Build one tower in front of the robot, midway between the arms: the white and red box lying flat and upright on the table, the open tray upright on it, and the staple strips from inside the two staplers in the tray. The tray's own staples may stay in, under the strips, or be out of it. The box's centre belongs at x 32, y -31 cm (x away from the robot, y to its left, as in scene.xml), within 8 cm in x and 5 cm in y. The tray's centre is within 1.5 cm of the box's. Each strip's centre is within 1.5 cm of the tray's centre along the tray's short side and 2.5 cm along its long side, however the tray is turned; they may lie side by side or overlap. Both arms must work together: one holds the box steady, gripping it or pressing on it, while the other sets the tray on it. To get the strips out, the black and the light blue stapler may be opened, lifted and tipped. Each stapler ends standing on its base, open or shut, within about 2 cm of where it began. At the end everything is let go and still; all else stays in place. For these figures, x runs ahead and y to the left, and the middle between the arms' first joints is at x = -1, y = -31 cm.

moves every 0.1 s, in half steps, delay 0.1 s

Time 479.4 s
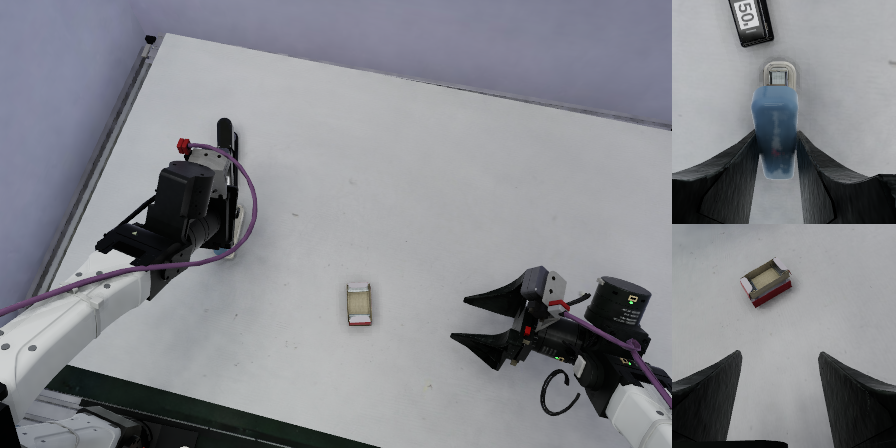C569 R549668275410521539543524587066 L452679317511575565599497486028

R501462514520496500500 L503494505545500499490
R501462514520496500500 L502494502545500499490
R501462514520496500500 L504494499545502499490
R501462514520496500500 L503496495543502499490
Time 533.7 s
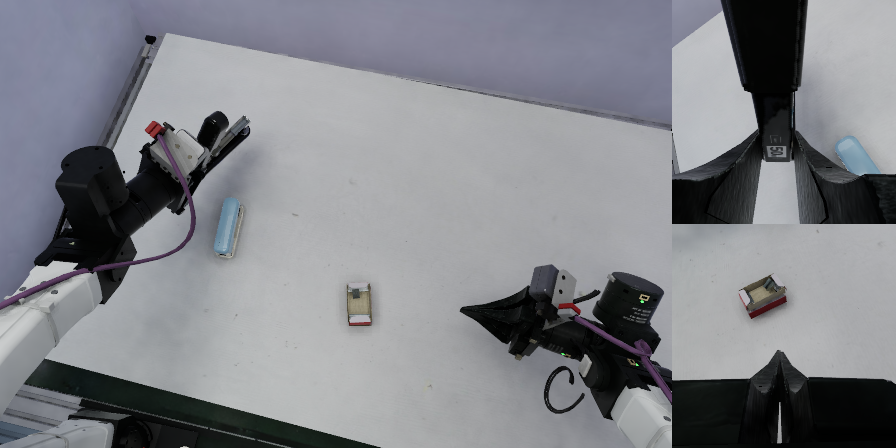C569 R550663277410517539542516590000 L449656332548544575566538435023

L557472420487564595490
L558466426495568593490
L559462430499570590490
L564468435502574585490
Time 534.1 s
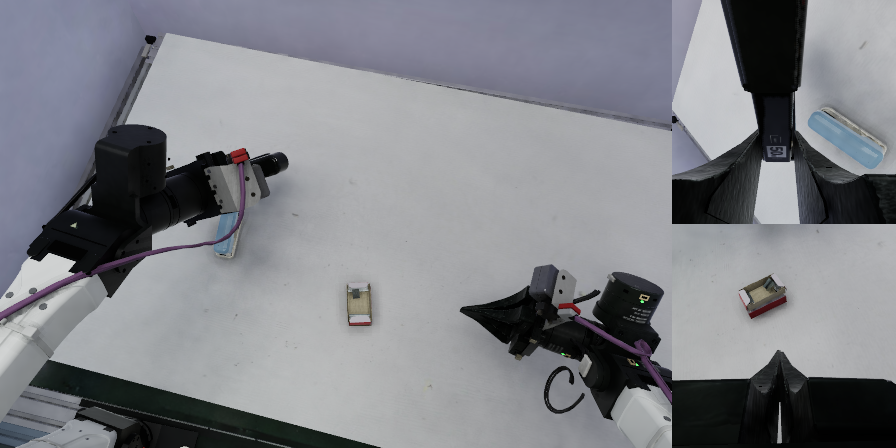C569 R550663277410517539542516590000 L462648321548567556519555418023

L567478441502576585490
L570490444501576584490
L570494446503578581490
L574494445506580578490
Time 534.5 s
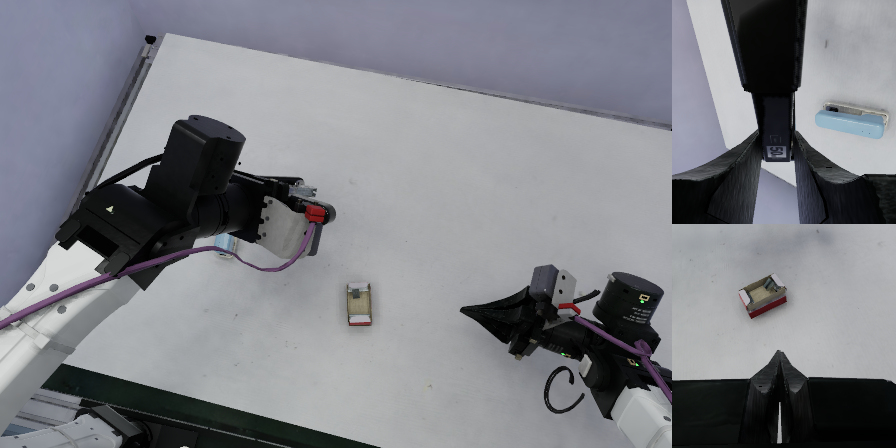C569 R550663277410517539542516590000 L478643312541583539465553423023

L577492447508582576490
L582496444508584574490
L584498443507586572490
L583504439507586570490
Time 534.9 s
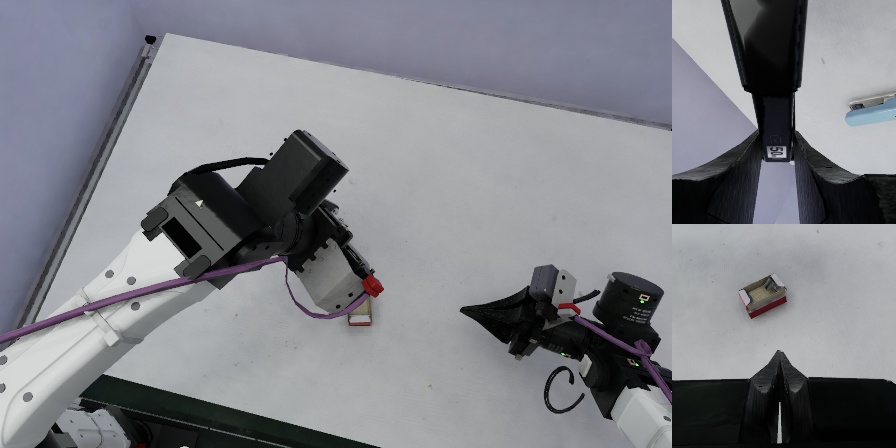C569 R550663277410517539542516590000 L496640303528592527422538450023

L578508436507586570490
L548512449506566558490
L519514463506546548490
L488514472506528540490
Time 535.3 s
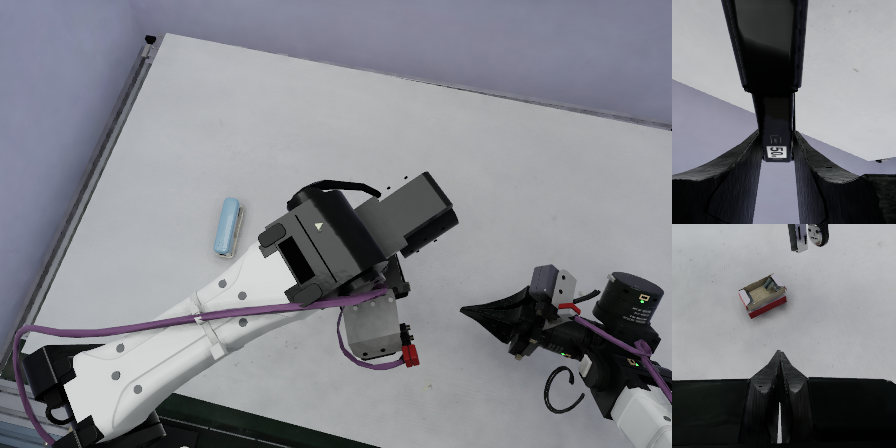C569 R550663277410517539542516590000 L512641293516597521403519486023

L479506486509518533490
L484506483514512528490
L490510482516510525490
L491516477517508523490
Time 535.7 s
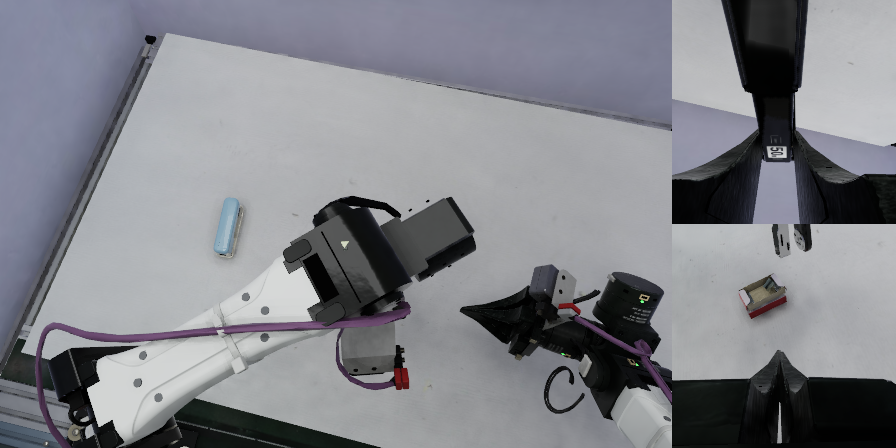C569 R550663277410517539542516590000 L511640290508597523401509494023

L485520479517506523490
L479518490514502519490
L482500502513498512490
L484486514513494503490
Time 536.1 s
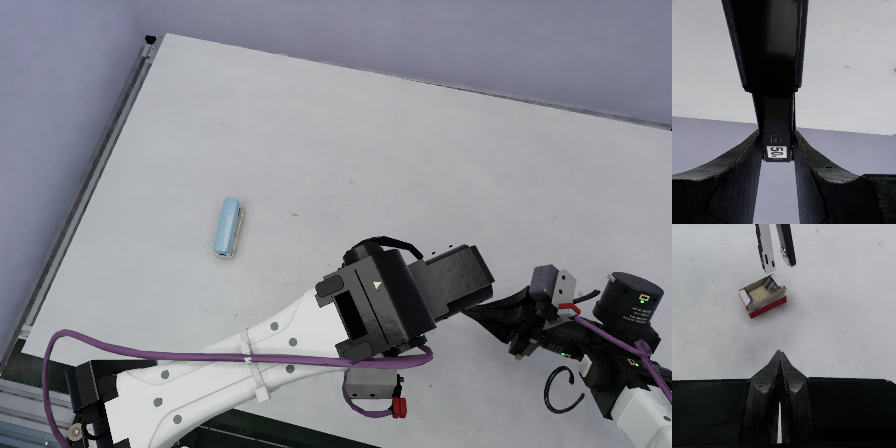C569 R550663277410517539542516590000 L511645285499597525400499500023

L485484515513494501490
L484484514511494502490
L486484511511494502490
L486486511509494502490
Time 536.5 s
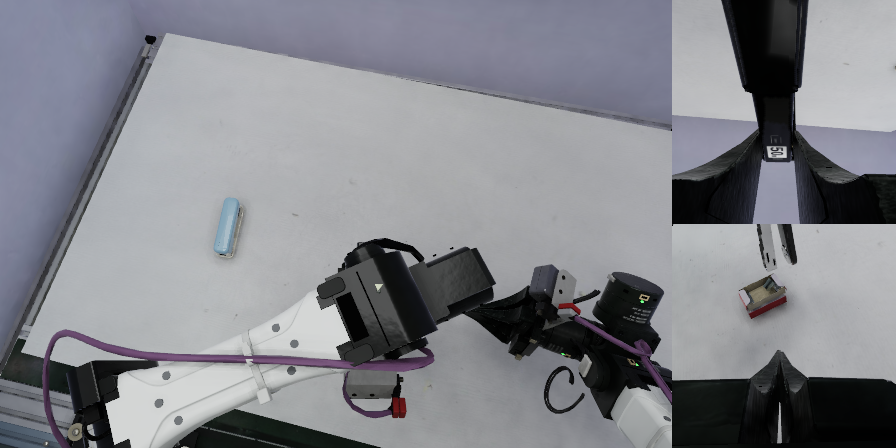C569 R550663277410517539542516590000 L511645285499596526400499500023

L486486511509494502490
L486486511508496500490
L488484511510496500490
L488486511510496500490
L486486511509496502490
L484486512509496502490
L484486510509496502490
L484486510509496502490
L485488507509496502490
L484492503509496502490
L485496499511496502490
L487498497511496502490
L487494497511494502490
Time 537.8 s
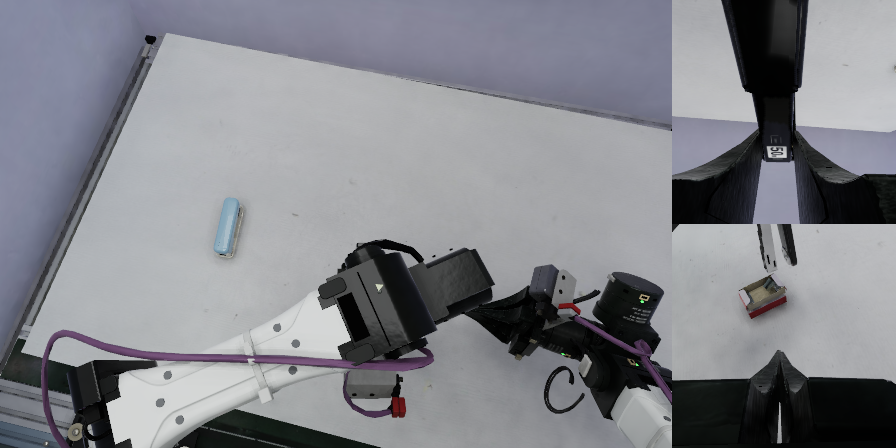C569 R550663277410517539542516590000 L511647285498596526400498500023

L489490498512494499490
L488486503510494500490
L485486505510494500490
L485484507510494500490
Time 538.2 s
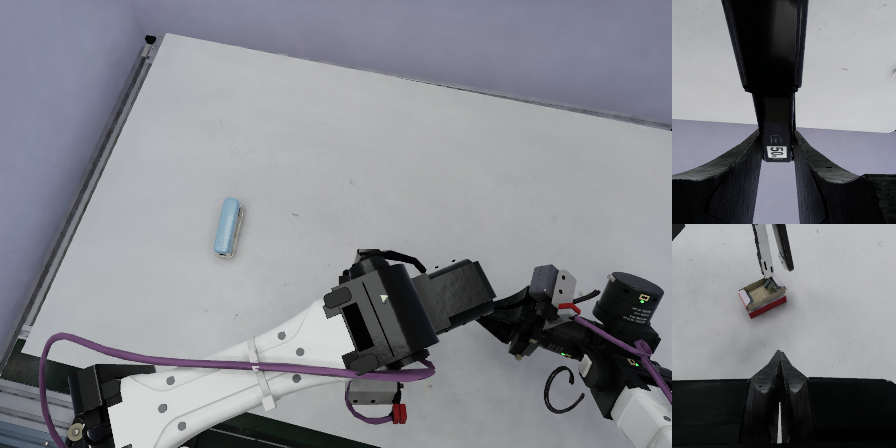C569 R550663277410517539542516589000 L511648283498596527400498500023

L485484507510496500490
L485484507510496500490
L485484507510496500490
L485482507510496500490
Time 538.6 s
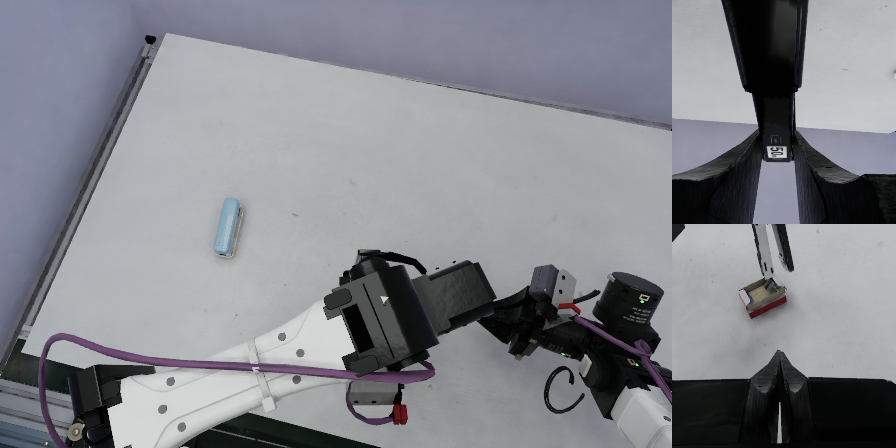C569 R550663277410517539542516589000 L512648283499596527400499499023

L485482507510496500490
L483482508508496500490
L483484508509496502490
L483484508509496502490
L485484505509496502490
L485484507510496500490
L485484507510496500490
L486486501515496501490
L485488497519496502490
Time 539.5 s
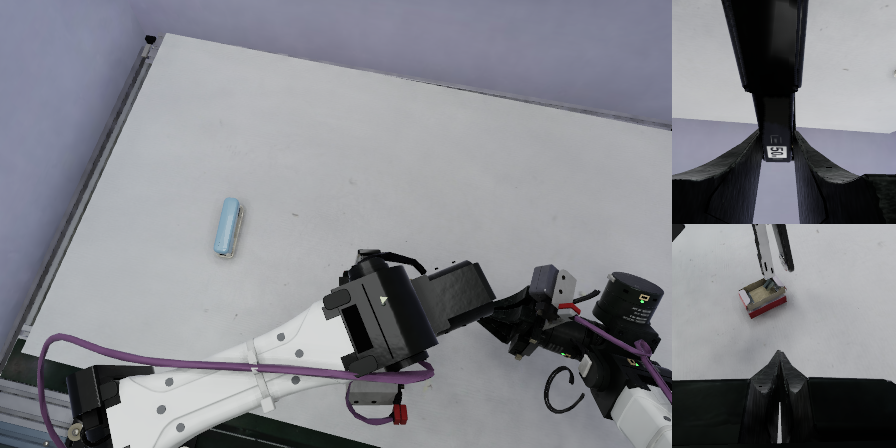C569 R550663277410517539542516589000 L511648284499596527400499499023

L486490491525494501490
L487490486529494500490
L489490488532492497490
L488488492534492497490
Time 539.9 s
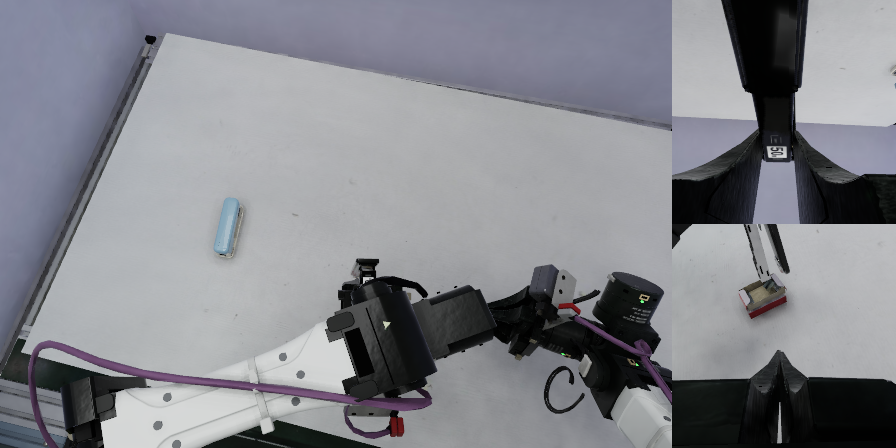C569 R550663277410517539542516589000 L511650279497594533400497500023

L489486496536492496490
L489484498538492496490
L490480500536492494490
L490478500536492494490
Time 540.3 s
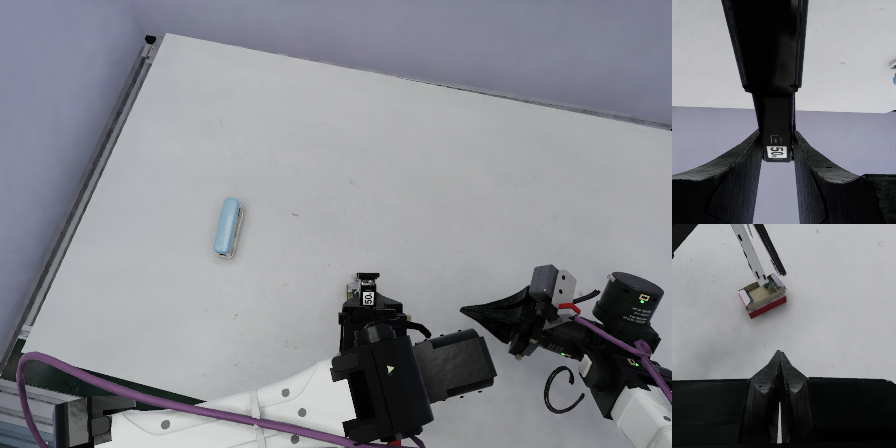C569 R550663277410517539542516589000 L511651276497590543400497500023

L489476504532492495490
L487476507530492496490
L484476514526492497490
L484476514522492497490
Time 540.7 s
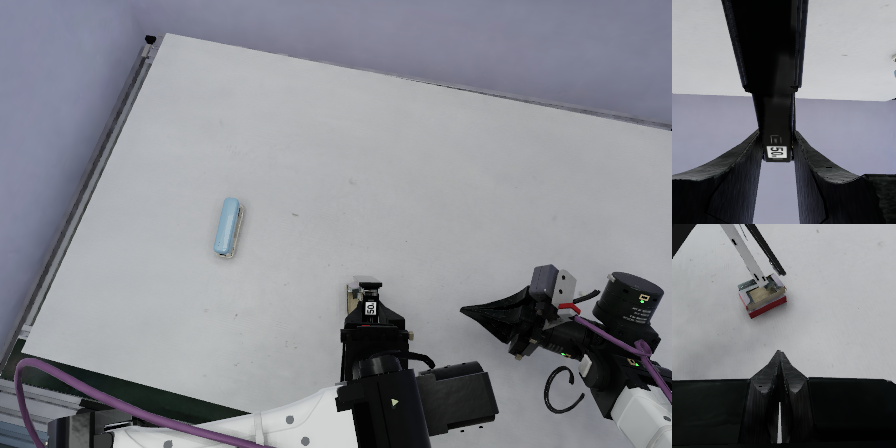C569 R550663277410517539542516589000 L512651273498587550400498500023

L485472524518494496490
L484468532516494497490
L484462540512494497490
L482456549510494500490
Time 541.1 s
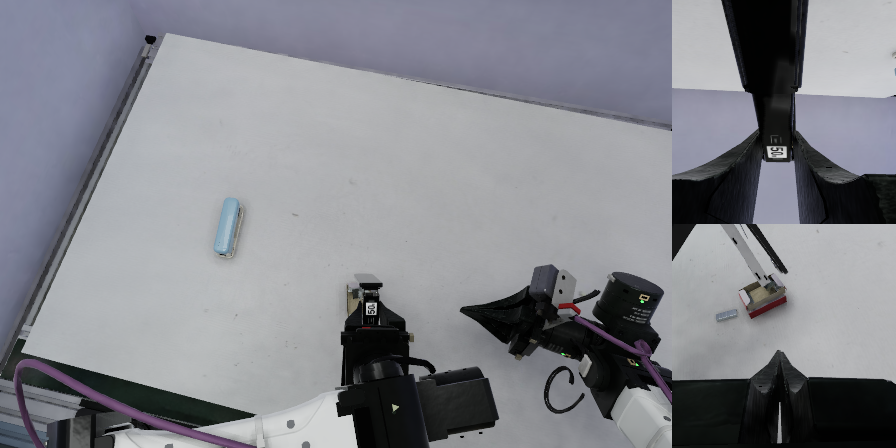C569 R550663277410517539542516589000 L512651274498586551400499499023

L483450557504494499490
L487446556500496500490
L485456546495498503490
L481468537491500508490
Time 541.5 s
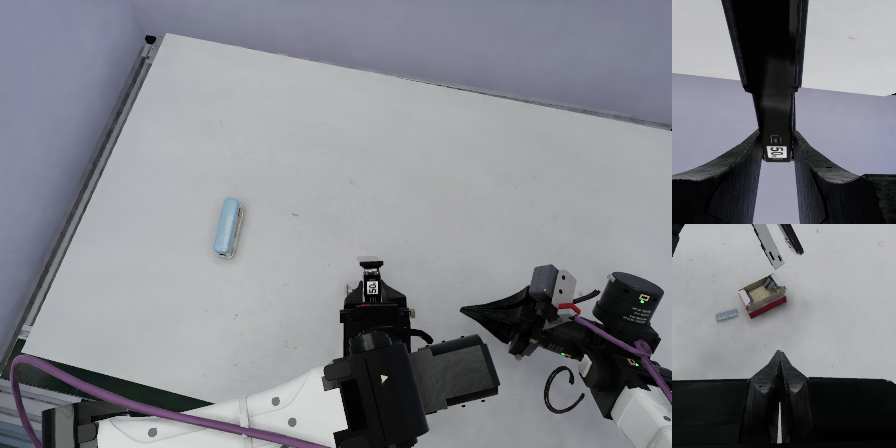C569 R550663277410517539542516589000 L512643281503586551400505496023

L481486527490500512490
L482496522491500514490
L483504516493500514490
L484506512497500513490
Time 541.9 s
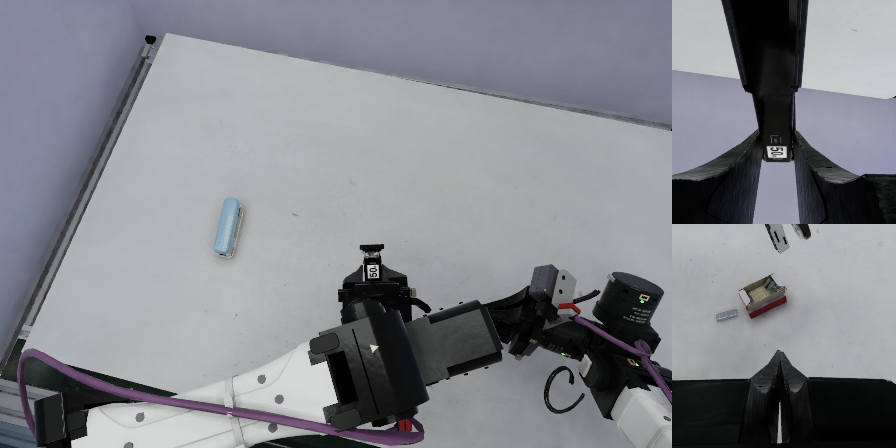C569 R550663277410517539542516589000 L512640284502589546400504497023

L484506512501498512490
L486504511502498510490
L486504513502498508490
L486504513504498507490
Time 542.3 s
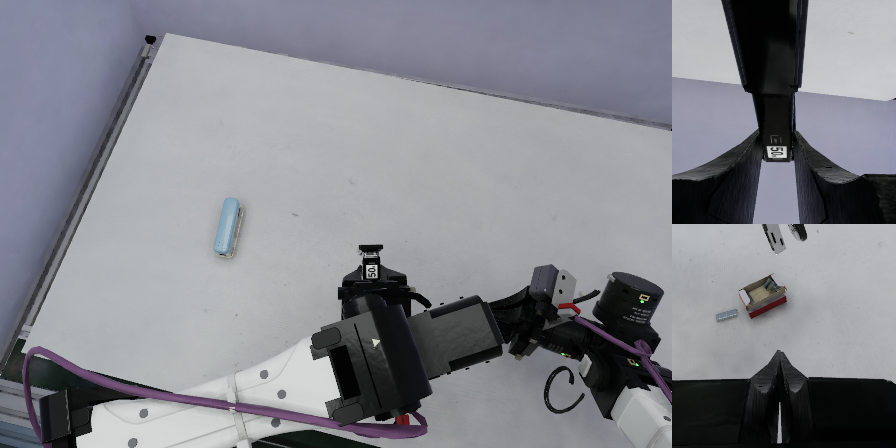C569 R550663277410517539542516589000 L512640283501589545400503498023

L486504513504498507490
L487502515504496507490
L487502515504496507490
R500500500500500500536 L468496531503478497490
R500502500500500500536 L449490548505458485490
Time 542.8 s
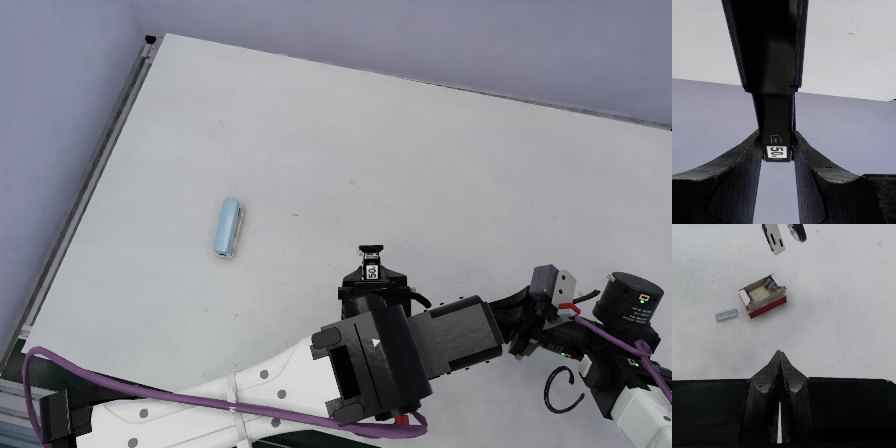C569 R550663277410517539542516589007 L512640283501590545400503498023

R500500500500500500528 L419488572505432468490
L398486585507410456490
L388484587509400445490
L394478586513394436490
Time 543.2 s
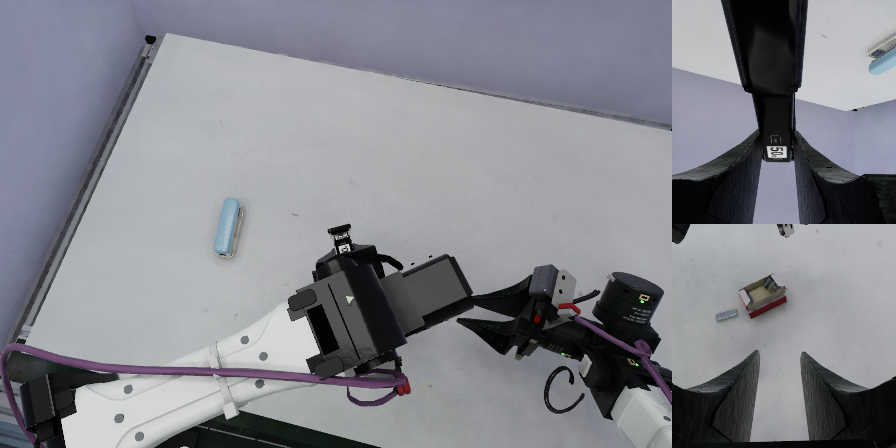C569 R550663277410517539542516589035 L499641294497590544408515464023

L403484580514394434490
L410492578514392432490
R485504495478504494500 L414500576514392430490
R471508490456510487500 L416504575516392429490
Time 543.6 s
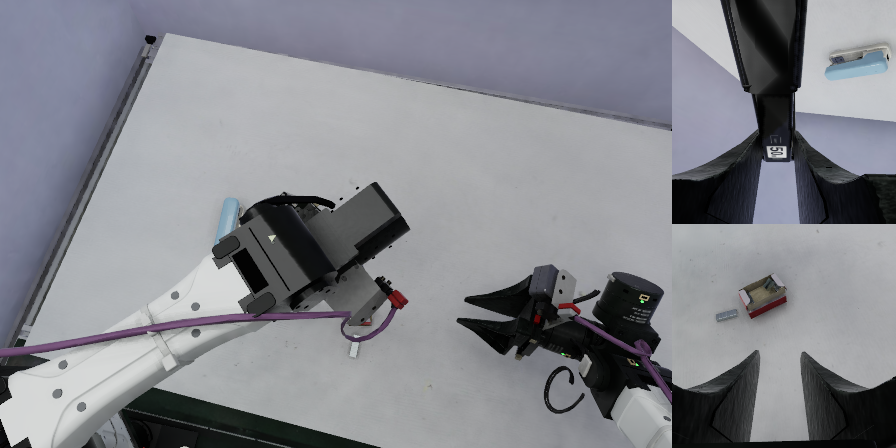C569 R549663277410517539542516589035 L484640305500588547444538427023

R452510486428518479500 L419506572518394429490
R445504483412528470500 L424504574519394426490
R442504480403540459500 L430506574521394424490
R446508475398550452500 L435508577523394424490
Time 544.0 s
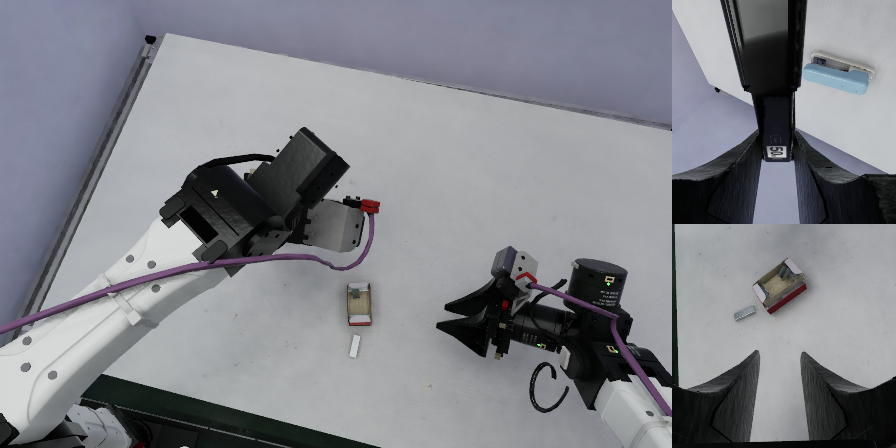C569 R539665275414540532548541578035 L471644315500586550498550414023

R447516470402564443500 L439510578525396423490
R451518470407572436500 L443512580526396423490
R449526470419584427500 L448512583530398420490
R451532472432592420500 L449510587532396420490
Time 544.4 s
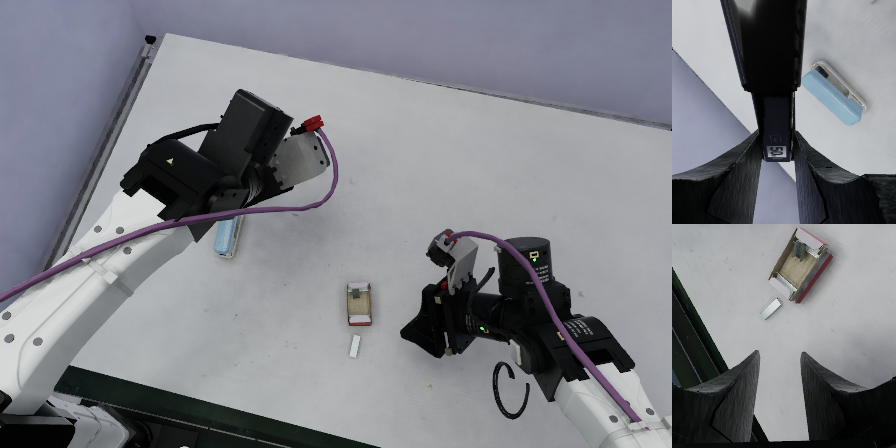C569 R525665270436573524574550545035 L461649324500583556553547429023

R451532474457600415500 L452512592535398417490
R452526477479606410500 L455512597537398416490
R465538487501600418500 L459518603539400416490
R477548497517592427500 L459522607539402416490
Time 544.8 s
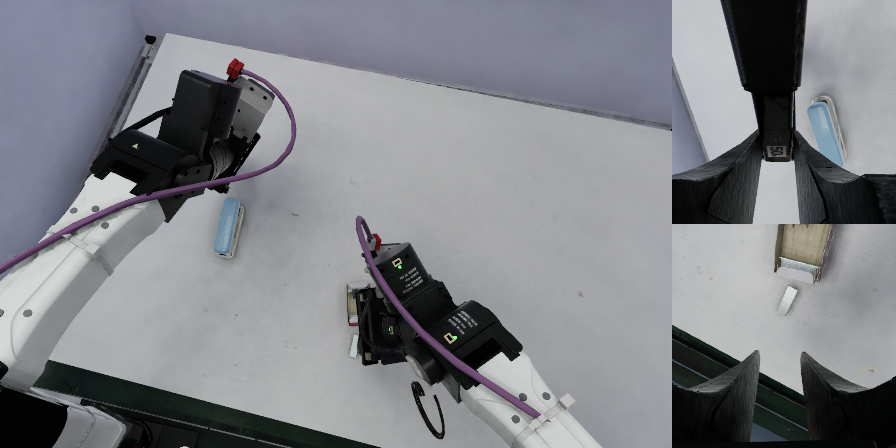C569 R510669263478595523597521508035 L452653334498577564591528469023

R510562508519570447500 L471548594534420431490
R528562518519550465500 L482574578528438447490
R533534528517532482500 L492580551515460466490
R528516527514522489500 L500570537508476478490
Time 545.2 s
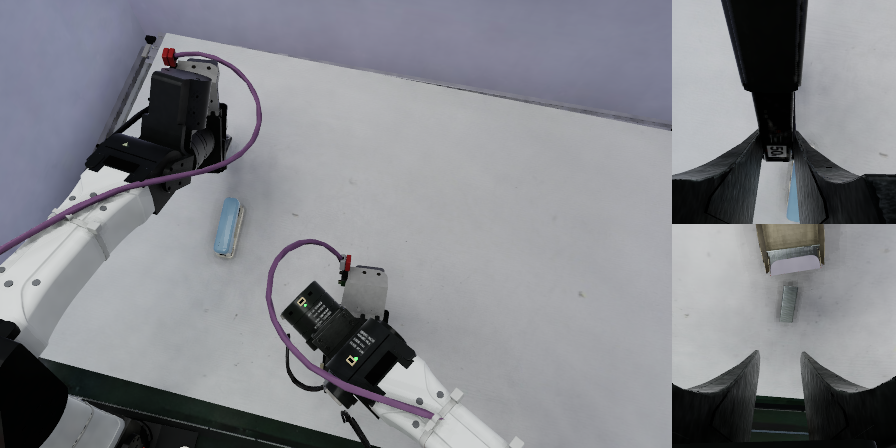C569 R509679260504596528599500486035 L449663343495573568600505501023

R520506524513514493500 L499554525490482484490
R517504521511512494500 L497550513473486487490
R516504519509510494500 L492562502455488489490
R518504517509508494500 L490568490443490492490
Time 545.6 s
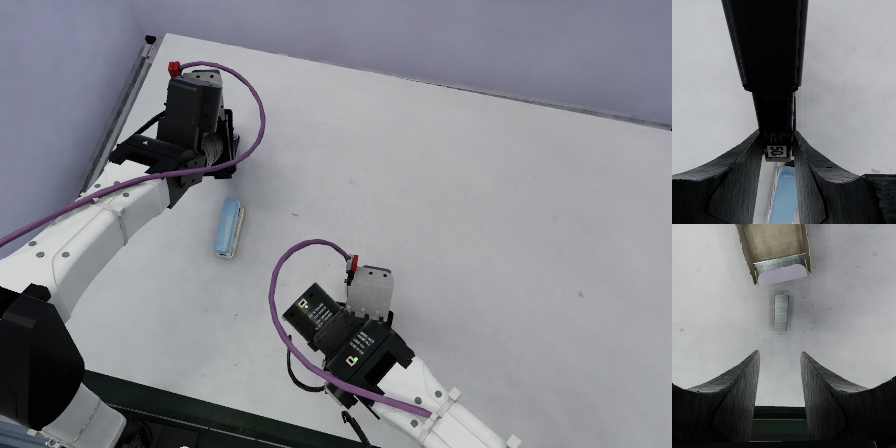C569 R509679261506595530598500483035 L450670346497579561600500505023

R518504517507506494500 L487576476435492493490
R518504517507506494500 L487582466431494494490
R517504515507506494500 L486580462434494496490
R517504515507506494500 L483574461436494497490
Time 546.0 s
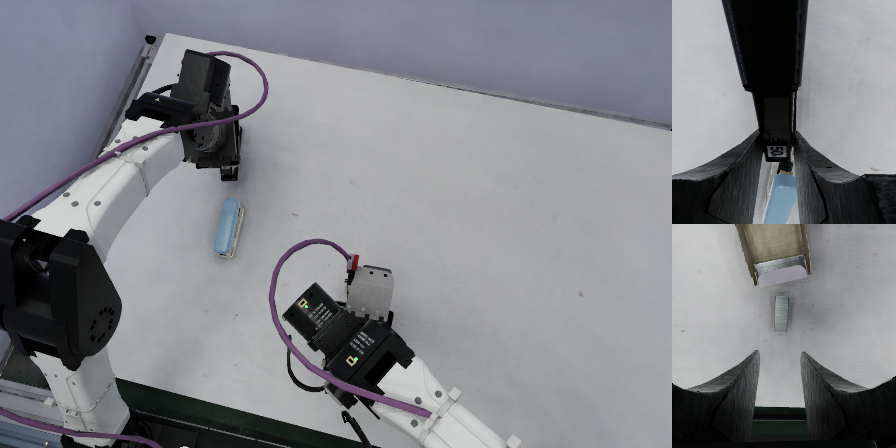C569 R509679261506595530598500482035 L451680346499593538600498506023

R517504515507506494500 L484550463453492498490
R517504515507506494500 L483528467469492500490
R517504515507506494500 L481512469482494500490
R517504513507506494500 L483504479488494501490
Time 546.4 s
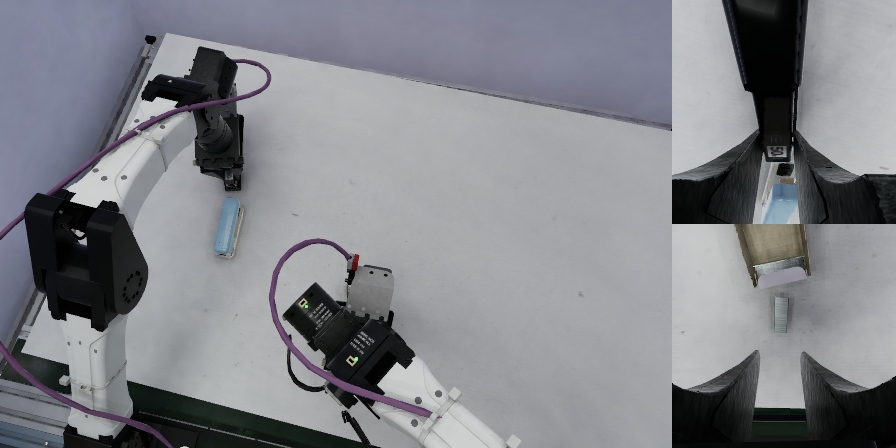C569 R510679262507595531598499482035 L450686343500598521600498507023

R512502510505504495500 L485504487492494502490
R508500507 L484502491494494501490
R503498503 L484502493496492501490
R503498503 L485502495496494501490
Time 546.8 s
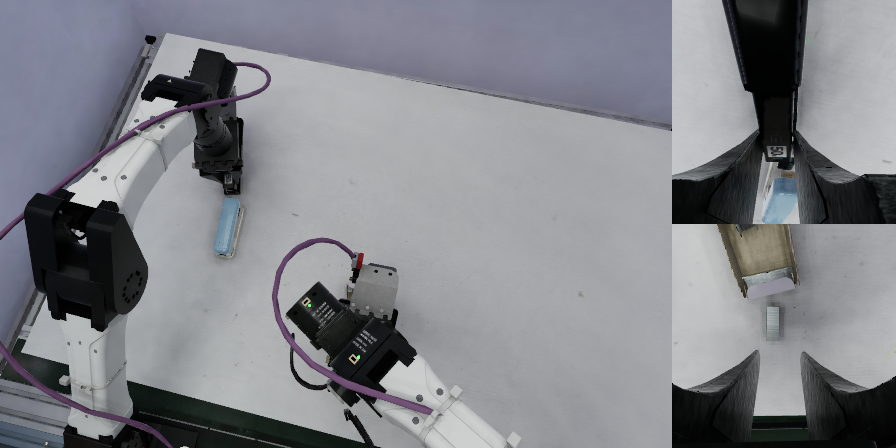C569 R511680263509594533598498480035 L450686342500598519600498507023

L485502495497494503490
L485502495497494503490
L485504495497492503490
L485502495497492503490
L485502495497494503490
L485502495497494503490
L485502495497494503490
L485502497497494503490
L485502495497494503490
L485502497498494500490
L485502499498494502490
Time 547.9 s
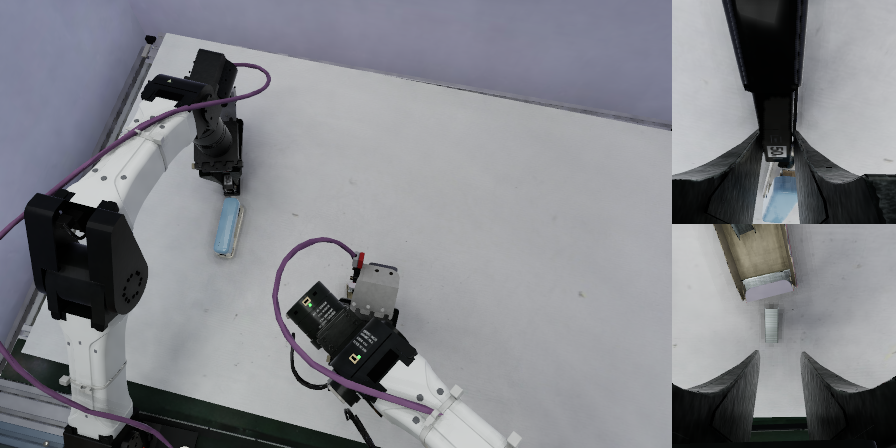C569 R511680263509594533598497480035 L450686341500598519600499507023

L486502501498494502490
L488502501498494502490
L488502501498494502490
L488502501498494502490
L488502501498494502490
L488502501500494502490
L488502503
L490502502
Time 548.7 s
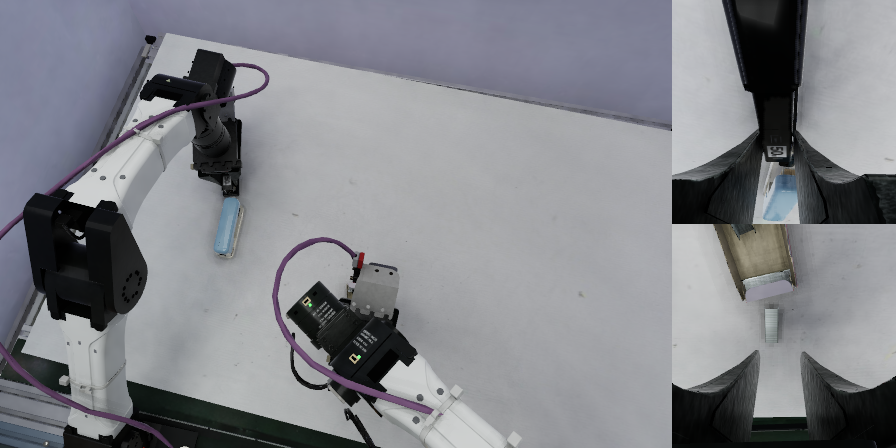C569 R511680263509594533598497480035 L450686341500598518600498508023

L494502501
L496502501
L496504501
L496502501
R498506500 L496502501
R495510503 L496502501
R495516503 L496502501
R493522506 L496504501
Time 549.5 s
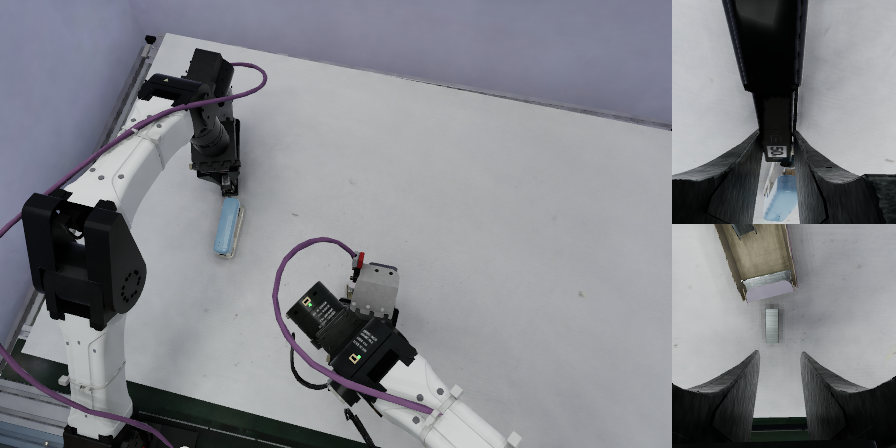C569 R511680263509594533598498480035 L449686341500598518600498509023

R495526503 L496502501
R495530503 L496502501
R496530501
R496530501
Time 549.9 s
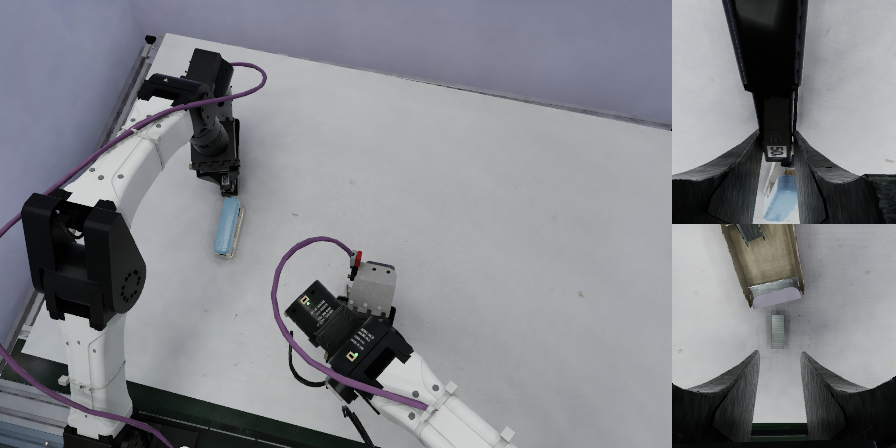C569 R510681265508594534598499480035 L449686341500598518600498509023

R498532500
R500534498
R500534498
R501534496
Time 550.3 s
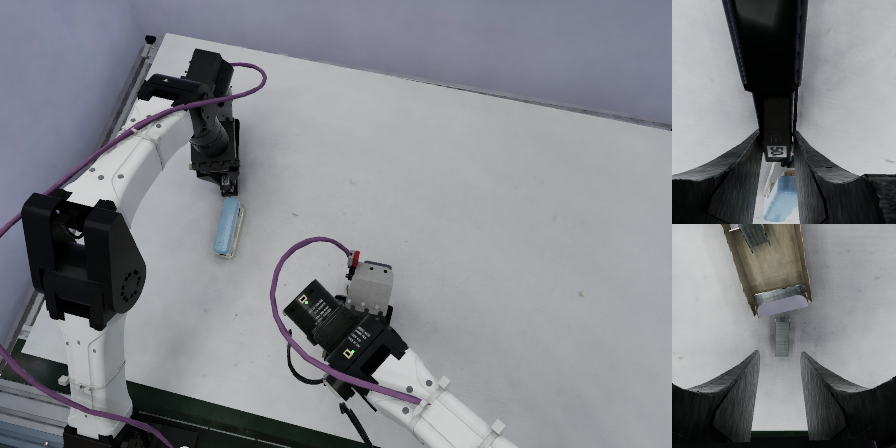C569 R509684265508594534598499480035 L449686341500598518600498509023

R501534496
R501534496
R501534496
R501534496
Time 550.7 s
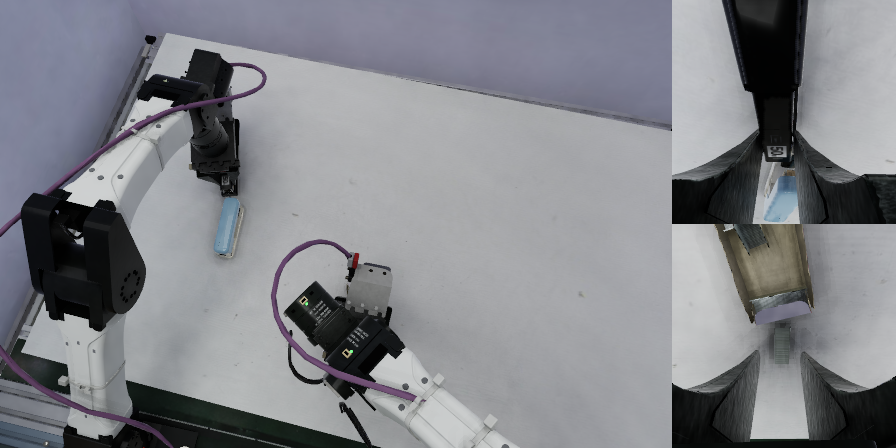C569 R509687265508594534598498480035 L449686341500598518600498509023

R501530496
R503528495
R501528496
R503524493
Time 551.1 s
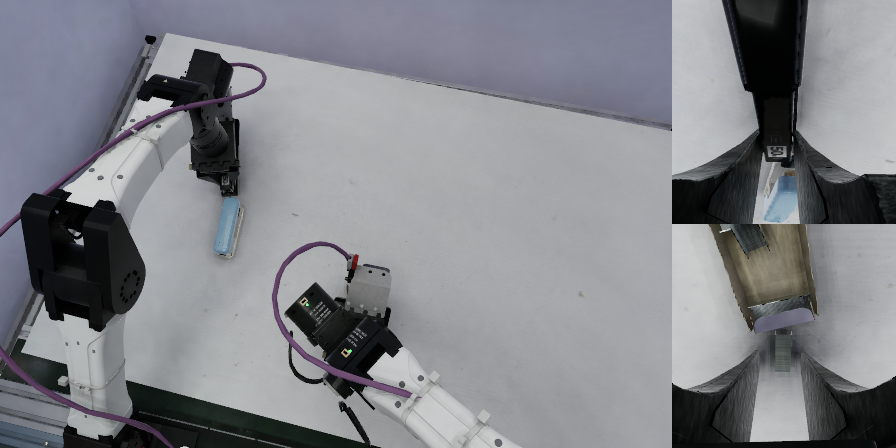C569 R509689265508594534598499480035 L449686341500598518600498509023

R503522493
R500500500500500500500
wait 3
R500500500500500500495 L500502500498500500537
R500500500500500500495 L500502500498500500537
R500500500500500500492 L500502500498500500535
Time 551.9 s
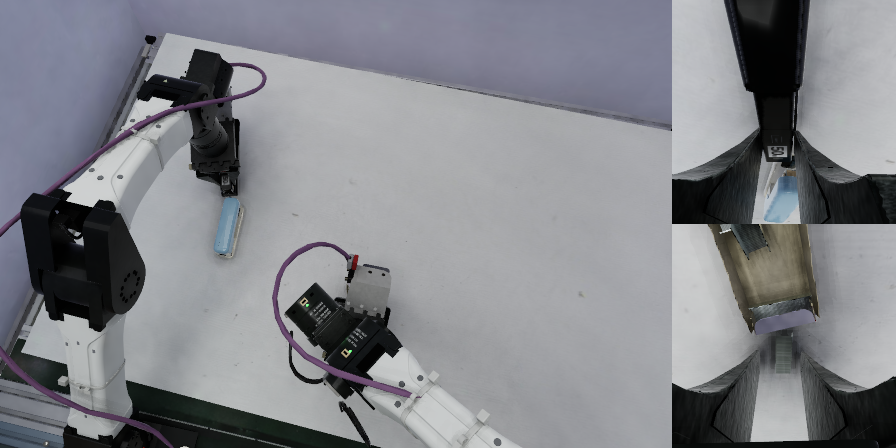C569 R509689265508594534598499480031 L448686342499598519600499510056

R500500500500500500492
R500500500500500500492 L508502498
R500500500500500500492 L507502496
R500500500500500500492 L508502498
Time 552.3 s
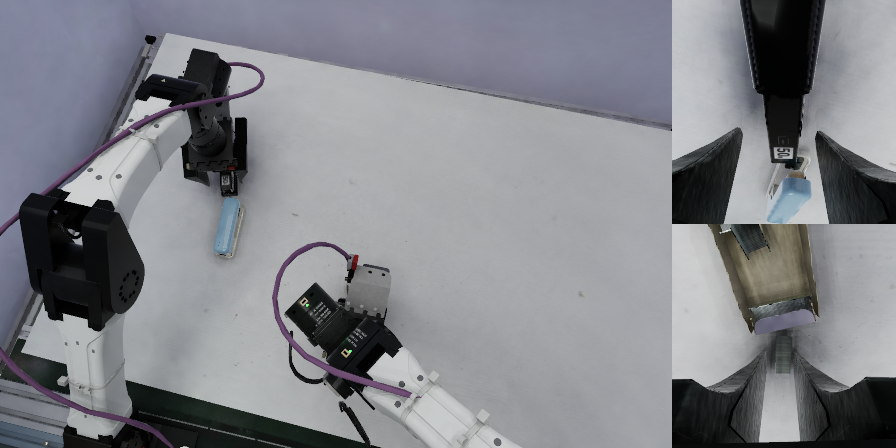C569 R509689265508594534598499480022 L448686342499598519599500510059

R500502500500500500492 L508502498
R500502500500500500492 L508502498
R500500500500500500493 L508502498
R500500500500500500494 L508502498
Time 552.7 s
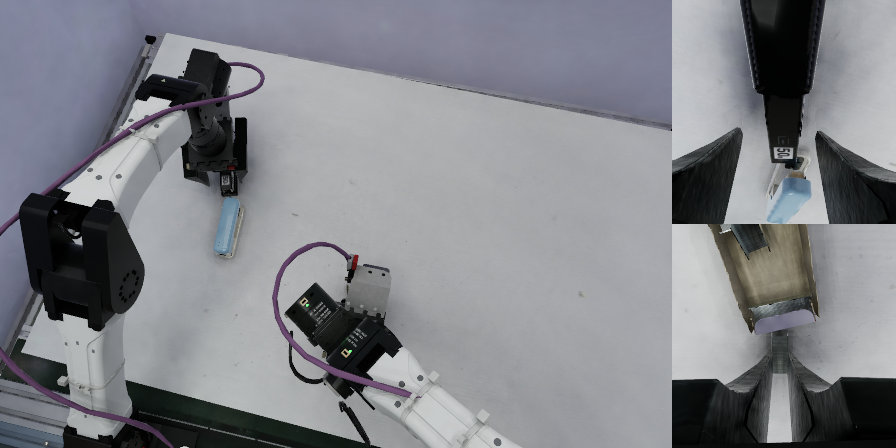C569 R509689265508594534598499480012 L448686342499598519599500510059

R500500500500500500495 L508502498
R500502500500500500495 L508500498
R500500500500500500495 L507500496
R500500500500500500506 L505498497
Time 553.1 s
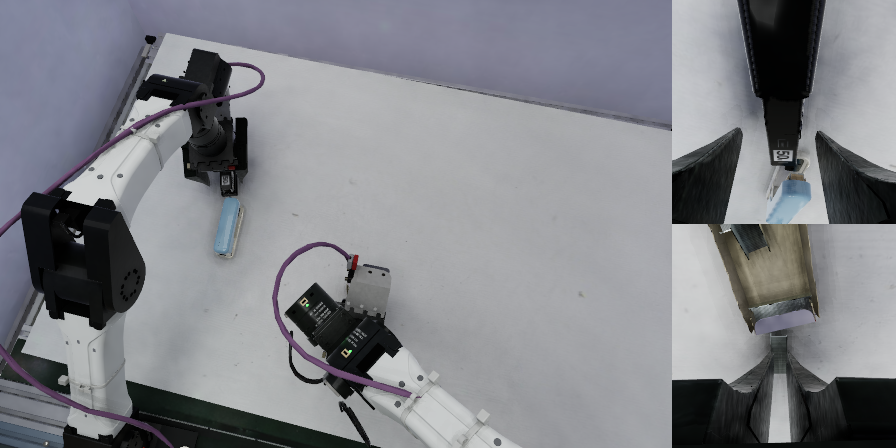C569 R509689265508594534598499480012 L448686342498598519599500510059

L505498495
L504472491
L505446485
L506416480
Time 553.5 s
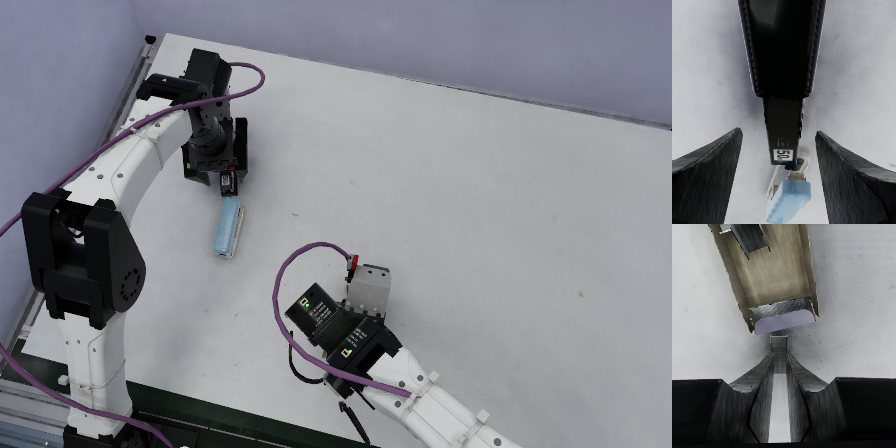C569 R509689265508594534598499480012 L448685342498598518599500510059

L505396476
L505396474
L506402472
R500480500 L504426472
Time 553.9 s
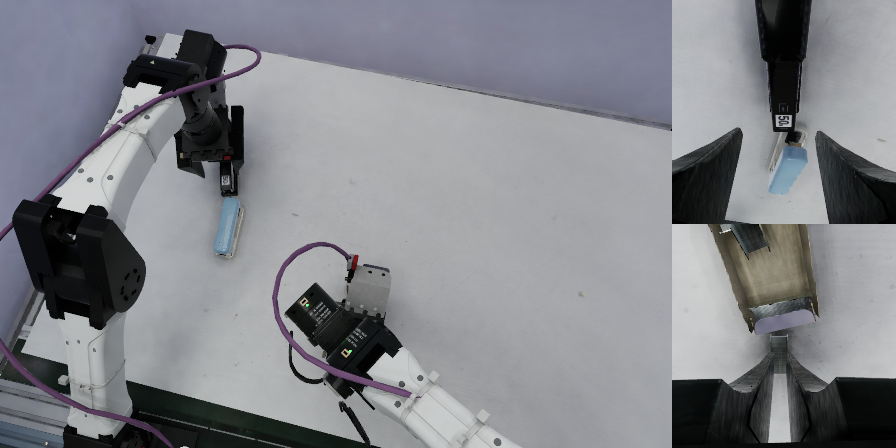C569 R509689265508594534598499480012 L448675341498598518599500510059

R500460500 L505446476
R500432502 L506462480
R499406504 L507466484
R500408531515486501500 L508464490505502497500
